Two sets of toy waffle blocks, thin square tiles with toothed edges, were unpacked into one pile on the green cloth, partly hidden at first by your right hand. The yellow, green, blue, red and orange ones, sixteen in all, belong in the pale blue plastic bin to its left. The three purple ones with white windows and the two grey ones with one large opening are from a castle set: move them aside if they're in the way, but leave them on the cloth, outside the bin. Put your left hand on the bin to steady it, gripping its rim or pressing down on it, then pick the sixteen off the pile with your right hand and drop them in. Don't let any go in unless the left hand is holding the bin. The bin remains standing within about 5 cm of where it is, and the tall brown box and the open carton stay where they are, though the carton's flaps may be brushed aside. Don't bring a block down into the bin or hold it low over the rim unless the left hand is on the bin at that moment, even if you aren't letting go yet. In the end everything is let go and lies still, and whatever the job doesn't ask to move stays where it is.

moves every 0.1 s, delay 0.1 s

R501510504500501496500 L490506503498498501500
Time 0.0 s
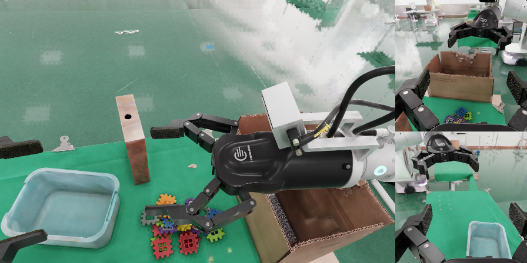C550 R487560282401509494493497600100e603560242 L468558277591512539539504408099e380555187

R502519508499501493500 L479513505495496503500
R504524511499502490500 L472519508493493504500
R504524511499502489500 L471519509493492505500
R505524512500502488500 L470521511492492505500e491482491
R503514508501501493500e505486505 L481513507495495503500e493485495
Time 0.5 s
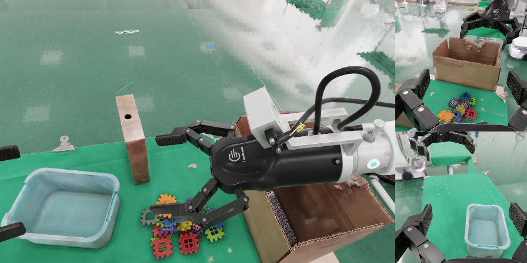C550 R488571287403526496496501600100e604557244 L455567281586523547549496413099e378551184

R503514508501501492500e505485505 L480512508494494503500
R504520510499502489500 L476517510492493505500
R504521511500502488500 L473519511492492506500
R504522510500502488500 L473519511492491506500
R504522510500502487500 L472521511491490506500
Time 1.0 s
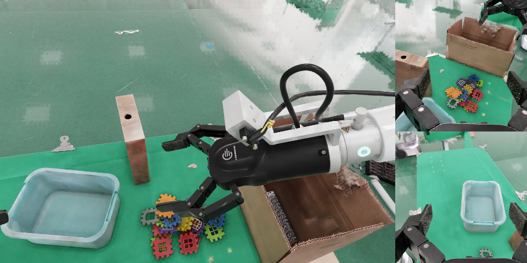C550 R490582291410543498499502600100e604550249 L444575285577535553560488421099e375545182

R503519509500502488500 L476518510492492506500
R502518509501501488500 L477518510492492506500
R503522509500501486500e492482516 L475520511491491507500
R502518507500501489500e493483513 L478517509493493506500
R502516509501501489500 L478517510492493506500
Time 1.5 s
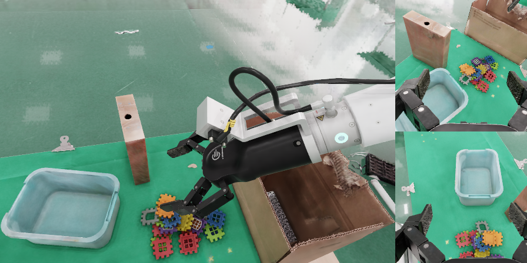C550 R491593295421562500503504600100e600544255 L432585290564551557573483433099e374540182

R503522509500502486500 L476522511490490506500
R502517506500501489500 L482517508493493505500
R502517506500500489500 L482517508493493506500
R504522507499502485500 L478521511490491506500
R501517505500501488500e483482516 L482518509493494506500
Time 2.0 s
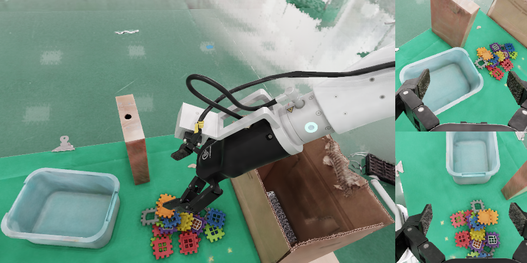C550 R493604300438578502510505599100e592538263 L420596295549567556584480450099e374537187

R500517505500500489500e482481514 L483519508493493505500
R503521508499502487500 L479524509490491506500
R501517507500501489500 L484519508492494506500
R501518505500500489500 L484519508492494505500
R503523506499501487500 L480525508490491506500
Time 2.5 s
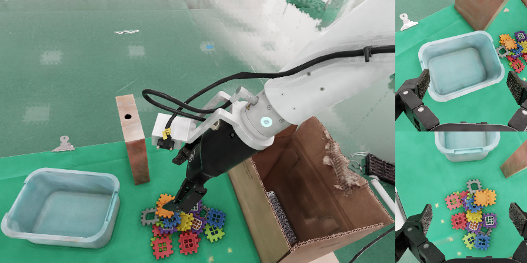C550 R494613302453588503512504599100e582532270 L412605299537577552591482463099e376536196

R502520505499501488500e471483513 L483523508492493505500
R501520504500501488500e470483511 L486523508493494505500
R501521507500502488500 L482528508491492506500
R500522505499501488500 L485528508491493506500e511494527
R501523503499501489500 L487527507492493505500e511495524
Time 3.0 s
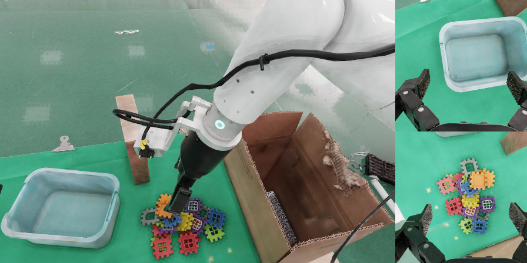C550 R496625305473596502517502599100e566527276 L402618302522588543597486480099e380535208

R500521502500501491500e468494504 L489525506494494504500
R501519500499501492500e472494503 L492523505495496503500
R500513502499500494500 L494519504496496502500
R498510501500500495500 L495514504497497502500
R500511499500500496500 L497511503497498502500
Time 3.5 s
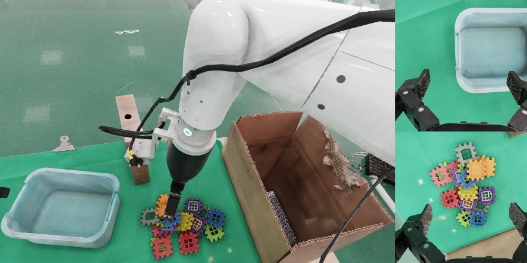C550 R496634307488599502519501598100e551525277 L397631304512593535599490491099e385535218

R501510499499500496500 L499510502498498502500
R501508500499500497500e487497500 L500508502
R500507499500500497500e489496500 L500508500499499501500
R499505500 L499508499
R498506500500500498500 L500508501498499501500
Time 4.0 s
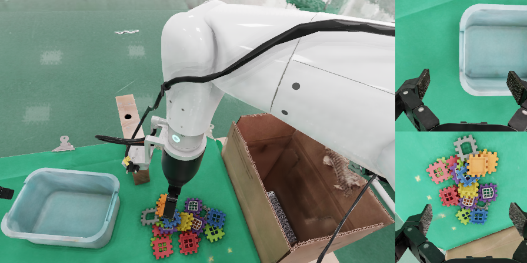C550 R497638307493600501519500598100e545526277 L397634305509594533600492494099e387536221

R500507500 L499508500e505498507
R500504499 L501503501
R501502500
hold
hold
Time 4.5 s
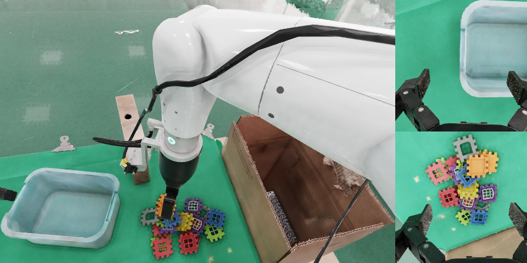C550 R496640307494600501520500598100e544527277 L396637305508595531600493495099e389537222

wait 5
R510505501500501499500 L500510503500499500490
R519510501 L501520505500498500490
R527518502499503500500 L503527504499499500481
R529523503499504500500 L502526504499499500481
R529523503499503499500 L502523505500499500481
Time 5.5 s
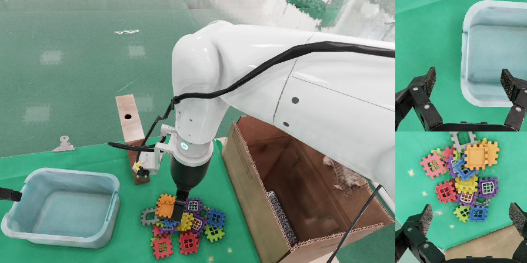C550 R505647308496600500522501597100e549530277 L396645307508595532600493498078e391540224

R527523502499502500490 L503524504500500500481
R528523503500504500490 L502524505499500500481
R531524503499504499481 L503524505499500500485
R518514501499502500481 L505514504500500500492
R516511501500503500481 L505510502
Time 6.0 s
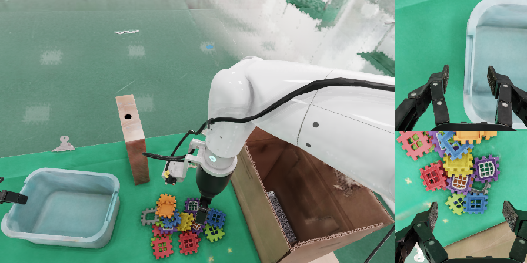C550 R518657309497600499526502597078e557536276 L397655310507595531600493499051e396545228

R517512502500502500487 L502508503
R522514502499502500493 L503510501
R518511502 L503508501
R512509501500502500500 L503507501
R505505500 L503504501
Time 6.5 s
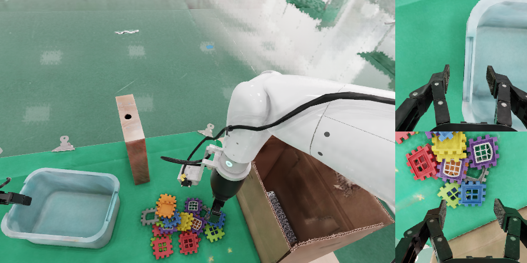C550 R526663310497600499528502596066e561539275 L396659311507595531600493498051e398546229

R505503501 L504502500500500499490
R507503501 L503501500500500499490
R508504501 L502502500500500500481
R508504501 L502501500500500500481
R508503501 L502501499500501500481
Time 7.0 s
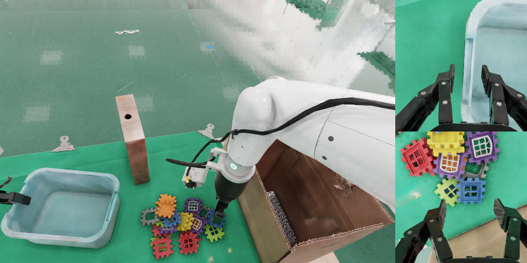C550 R529664310497600499528502596066e563540275 L397659311507595532600493499029e399546230

R508503501 L501501499500500500481
R505502501 L500501499500500500484
R502501501 L500500500500500500487
L500500500500500500489
L500500500500500500494
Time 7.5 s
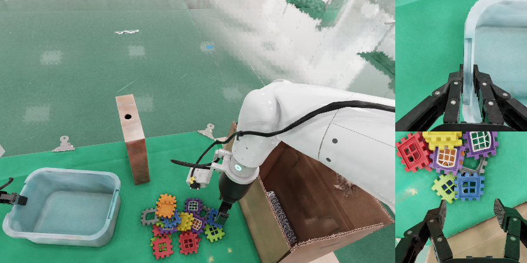C550 R531665310497600499528502596066e564541274 L397659311507595532600493498013e399547229

L500500500500500500494
L500500500500500500494
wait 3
R500507500
R500514500500501499500
R499523499500500498500
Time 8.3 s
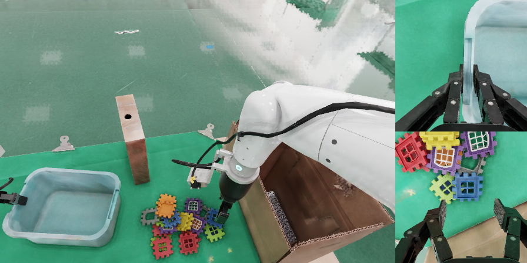C550 R531667311497600499529502596066e563542274 L397659311507595532600493498013e399547229

R497528499500499497500
R498527498
R497523498
R498516499
R497512498
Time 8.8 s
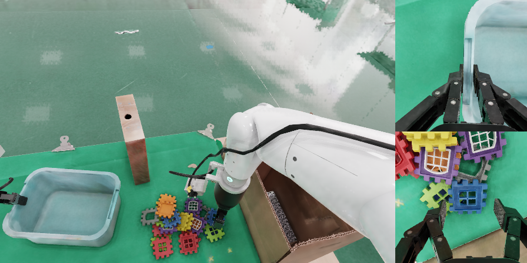C550 R532680311500600499529501596066e555550273 L397659311507595532600493498013e399547229

R496507499
R497505498
R496502499500499500475
R497501499500499500475
R498500500500499500484
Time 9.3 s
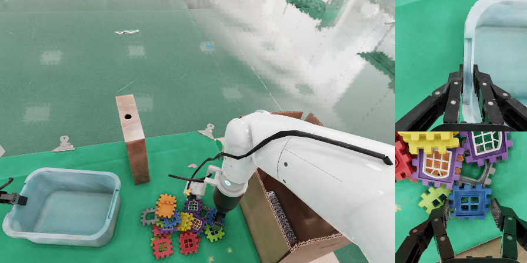C550 R531682311500600499529501596050e554552272 L397659311507595532600493498013e399547229

R499500500500500500492
R499500500500500500492
R499500500500500500492
R499494500
R498489500
R499478501
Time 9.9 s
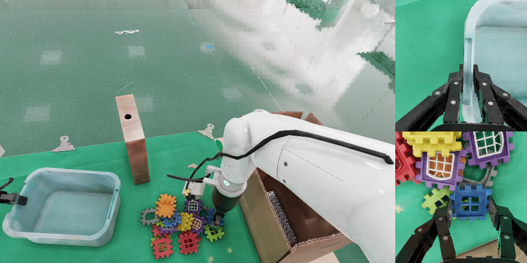C550 R529680310499600499528501596050e554550273 L397659311507595532600493498013e399547229

R499469501
R496463503
R494461503
R493468502
R493475502
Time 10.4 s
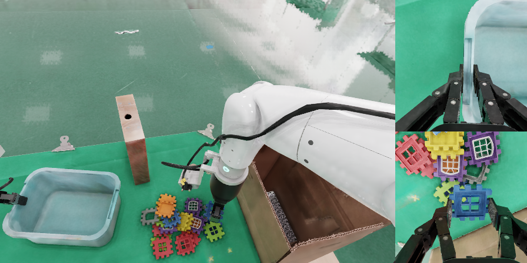C550 R527665310500600499528501596050e558542275 L397659311507595532600493498013e399547229

R496487500
R498495500
R499499499
hold
hold
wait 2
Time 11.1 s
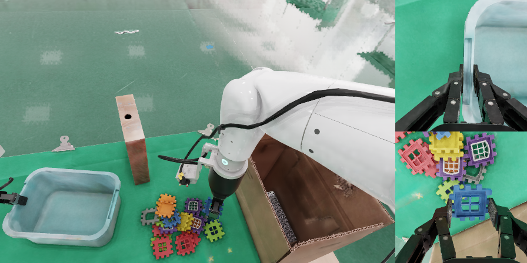C550 R526661310500600499528501596050e558538276 L397659311507595532600493498013e399547229

hold
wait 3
R489494500501499501476
R479488499502499503490
R471484500502498504490
R470483502503498505490
